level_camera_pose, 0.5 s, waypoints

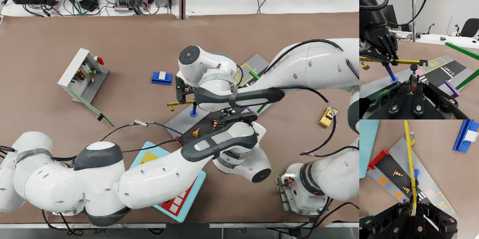R 112 872 409, 25 97 2, -8 0 100, 9. L 205 877 350, -15 52 84, 98 -3 19, 12. Camera 1045, -1 94 34, 100 1 0
R528718352525597502492500600009 L551719338485552584598497519012

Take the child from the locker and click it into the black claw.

R528718352526597502492500600000 L557725343491550586599500511000
